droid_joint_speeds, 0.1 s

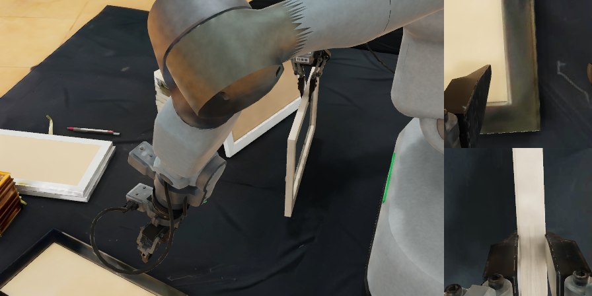R joints -56 37 -3 124 -33 -41 -87, 255 -184 235, -5 17 -98, 100 7 -4, 15. L joints -17 -38 105 -95 -113 10 -24, 432 268 114, 31 -10 -95, -22 -97 3, 55. Camera 62 885 893, 28 -75 -60, -94 -35 0

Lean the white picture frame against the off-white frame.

[0.16, -0.17, 0.09, -0.35, 0.32, 0.01, 0.00, 1.00, 0.24, -0.19, -0.05, 0.28, -0.14, -0.10, -0.06, 0.44]
